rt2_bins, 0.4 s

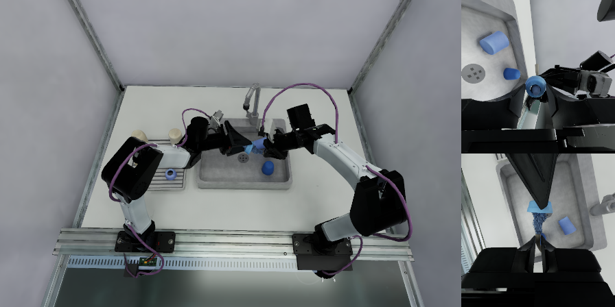R 291 -111 148, 19 72 -67, 97 -24 2, 11. L 320 -38 157, 34 -92 -21, -8 -25 97, 47. Camera -169 15 931, 50 0 -86, 1 -100 1

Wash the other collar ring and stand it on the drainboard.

0 135 137 131 129 125 134 255 128 128 128 128 128 128 251
